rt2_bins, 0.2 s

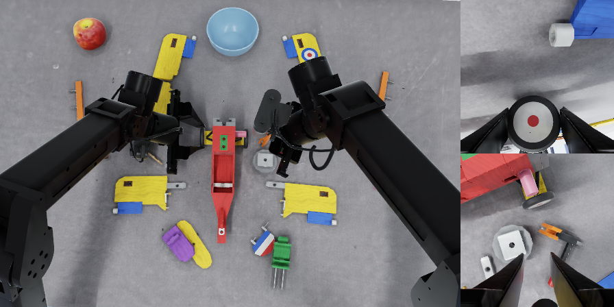R 409 -100 92, 16 31 -94, 93 -35 5, 24. L 435 58 24, 13 -64 -76, 98 -1 18, 44. Camera 145 -8 766, 32 0 -95, 1 -100 0

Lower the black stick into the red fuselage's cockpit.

0 126 112 118 141 128 105 185 128 128 128 128 128 128 167
